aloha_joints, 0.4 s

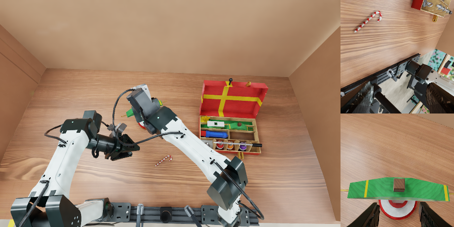R joints 47 114 106 -39 16 15, 404 104 234, 65 30 -70, 42 -91 0, 40. L joints 5 84 63 -81 52 -1, 218 134 202, -4 -78 -62, 23 -61 76, 46. Camera 54 -19 862, 45 2 -89, 3 -100 -1
[0.081, 1.469, 1.098, -1.409, 0.915, -0.010, 0.48, 0.829, 1.988, 1.847, -0.685, 0.278, 0.259, 0.42]

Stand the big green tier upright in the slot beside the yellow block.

[0.081, 1.469, 1.098, -1.409, 0.915, -0.010, 0.49, 0.805, 2.113, 1.907, -0.618, 0.279, 0.253, 0.43]
